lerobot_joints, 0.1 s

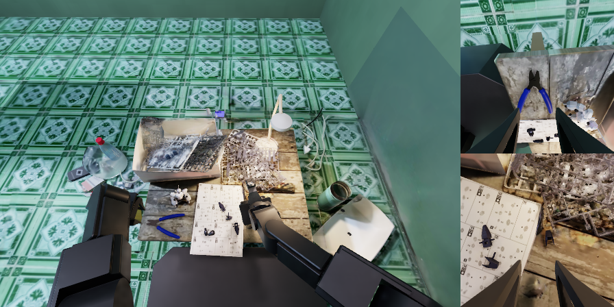R joints -4 9 51 -69 -25 -28 30, 429 -47 81, 49 15 -86, 28 -96 -1, 38. L joints 6 -7 17 65 38 60 -67, 386 332 89, -2 -24 -97, 100 -9 1, 40. Torso joints 160. Base. Camera 219 25 798, 50 0 -86, 0 -100 0
{"right_j1.pos": -4.0, "right_j2.pos": 9.4, "right_j3.pos": 51.4, "right_j4.pos": -69.1, "right_j5.pos": -24.7, "right_j6.pos": -27.5, "right_j7.pos": 29.8, "right_grip.pos": 38, "left_j1.pos": 6.0, "left_j2.pos": -7.1, "left_j3.pos": 17.1, "left_j4.pos": 65.0, "left_j5.pos": 38.4, "left_j6.pos": 60.1, "left_j7.pos": -66.7, "left_grip.pos": 40, "t1.pos": 160.0, "forward.pos": 0.0, "left.pos": 0.0, "turn_left.pos": 0.0}

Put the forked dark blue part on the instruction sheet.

{"right_j1.pos": -4.1, "right_j2.pos": 9.4, "right_j3.pos": 51.0, "right_j4.pos": -66.0, "right_j5.pos": -25.6, "right_j6.pos": -25.8, "right_j7.pos": 26.9, "right_grip.pos": 39, "left_j1.pos": 6.0, "left_j2.pos": -7.1, "left_j3.pos": 17.1, "left_j4.pos": 65.0, "left_j5.pos": 38.4, "left_j6.pos": 60.1, "left_j7.pos": -66.7, "left_grip.pos": 42, "t1.pos": 160.0, "forward.pos": 0.0, "left.pos": 0.0, "turn_left.pos": 0.0}
